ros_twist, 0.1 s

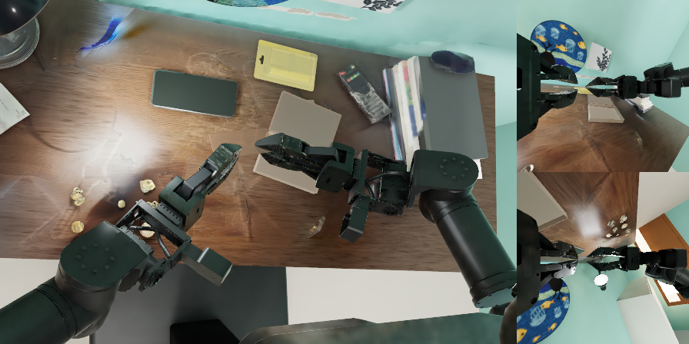R 276 -43 114, 33 92 -21, 42 6 91, 2. L 262 8 118, 67 -70 -26, -42 -6 -91, 15. Camera 147 194 856, 10 -29 -95, -3 -96 29

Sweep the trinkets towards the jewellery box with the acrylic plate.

right_twist: {linear: {x: -0.003, y: -0.001, z: -0.002}, angular: {x: 0.00, y: 0.00, z: 0.00}}
right_gripper: {position: 0.000}
left_twist: {linear: {x: 0.000, y: 0.000, z: 0.000}, angular: {x: 0.00, y: 0.00, z: 0.00}}
left_gripper: {position: 0.000}
